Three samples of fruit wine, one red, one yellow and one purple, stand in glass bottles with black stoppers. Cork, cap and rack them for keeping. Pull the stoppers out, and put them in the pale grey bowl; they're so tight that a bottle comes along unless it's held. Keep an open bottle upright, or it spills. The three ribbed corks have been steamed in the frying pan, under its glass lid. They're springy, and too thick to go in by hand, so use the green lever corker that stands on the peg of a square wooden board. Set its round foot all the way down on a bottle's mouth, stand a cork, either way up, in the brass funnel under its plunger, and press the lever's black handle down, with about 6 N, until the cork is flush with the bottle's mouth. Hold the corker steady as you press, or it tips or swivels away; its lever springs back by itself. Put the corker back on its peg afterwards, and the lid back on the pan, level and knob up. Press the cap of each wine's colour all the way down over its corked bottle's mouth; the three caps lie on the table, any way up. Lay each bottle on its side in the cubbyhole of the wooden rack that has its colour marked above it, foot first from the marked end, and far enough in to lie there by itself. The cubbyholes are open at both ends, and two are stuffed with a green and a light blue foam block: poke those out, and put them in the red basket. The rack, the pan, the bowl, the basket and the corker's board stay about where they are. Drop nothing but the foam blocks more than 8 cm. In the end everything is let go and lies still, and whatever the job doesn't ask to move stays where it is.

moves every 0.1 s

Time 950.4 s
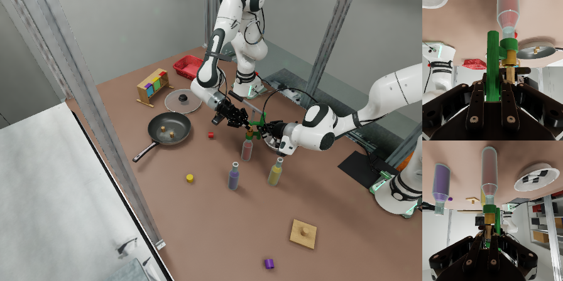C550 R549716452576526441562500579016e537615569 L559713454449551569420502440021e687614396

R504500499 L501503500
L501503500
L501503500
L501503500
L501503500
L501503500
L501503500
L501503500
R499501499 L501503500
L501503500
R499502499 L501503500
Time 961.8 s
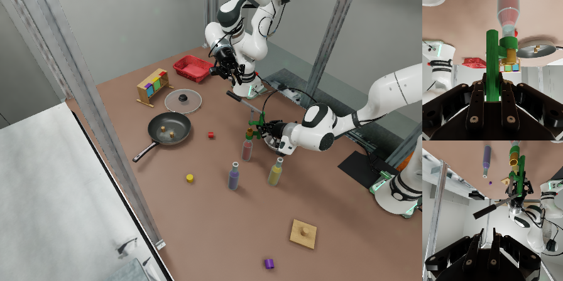C550 R528659461531520407593515534032e584613607 L558713454448550570420502440021e686614396

R460538529492486533530 L503495499
R454547524491483537518 L503489499
R448552520489481540506 L503482499
R445553517488479541500 L503474499
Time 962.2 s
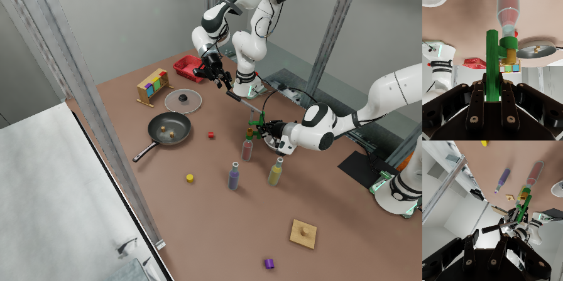C550 R516673469537527411572553545056e575610601 L558713454449551570420502440021e686614396

R443550514486478541500 L503465499
R442547513485476540500 L503456499
R442545512484475540500 L504447497
R441545513483474540500 L505438496501498502490
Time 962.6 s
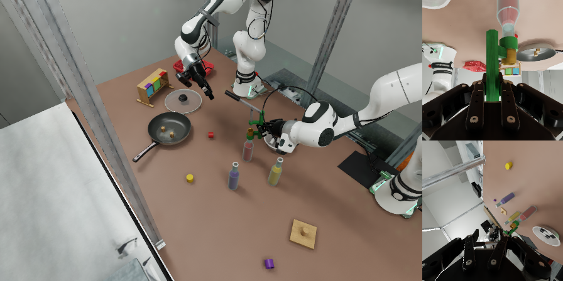C550 R499691475544533417529583548056e555608590 L558710453451554568420503440021e688613395

R442544513482474539500 L511436488502496503490
R442544513481473538500 L518442479502494503490
R443543513480472537500 L534457463502490503490
R443542513479471537500 L547469450502488502490
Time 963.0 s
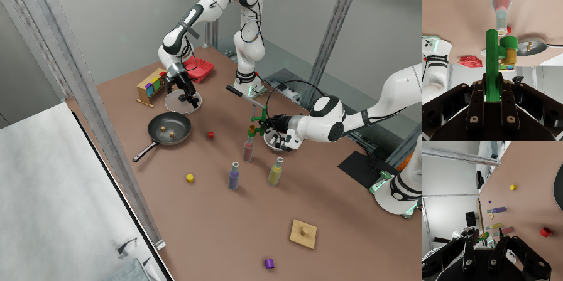C550 R482707481551540424479592534056e533612582 L560701447445553565424502435021e696611393

R444542513478470536500 L559475441503485503490
R444542513477470536500 L566475437504483504490
R445541513476469535500 L567475441504484505490
R445541513475468534500 L565474447503485506490
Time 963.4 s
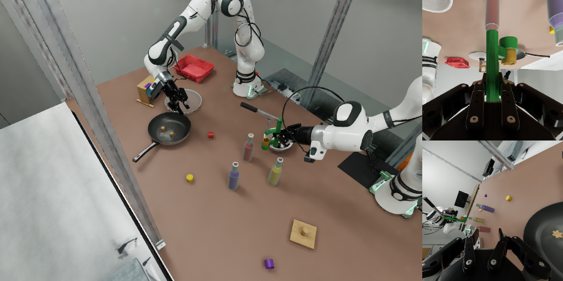C550 R467724486557546432438579502056e515622577 L574702429435553555437503423021e712608388

R447540512475467532500 L555475459503488506490
R447540511474467532500 L546478468503491506490
R450539510474467530500 L533483479503494506490
R453537509473467529500 L523488487503496506490
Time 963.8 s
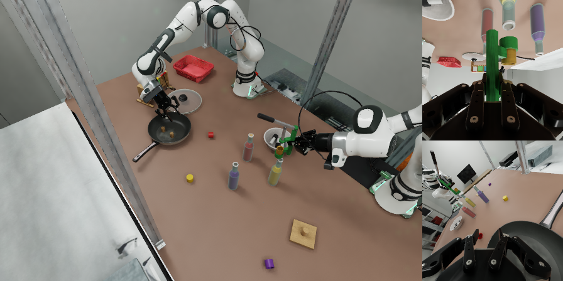C550 R453741491562552441422549461056e500635573 L586702420430552549444502417021e726608385

R459533507474469526500 L514493493503497505490
R463529505475470523500 L508495497503499505490
R470523502478474519500 L505495500502500505490
R476518500480477516500 L502495502502500505490
